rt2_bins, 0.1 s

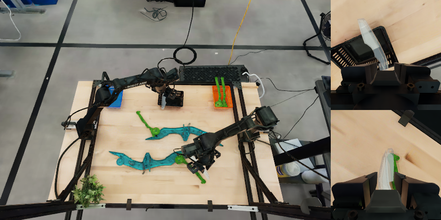R -196 -197 64, -54 -16 -82, -52 84 18, 26. L 246 31 98, 25 -8 -96, 44 90 4, 34. Camera -299 12 1035, 42 0 -91, 1 -100 1

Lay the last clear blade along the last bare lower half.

0 127 128 126 128 128 128 255 128 127 128 127 128 132 146
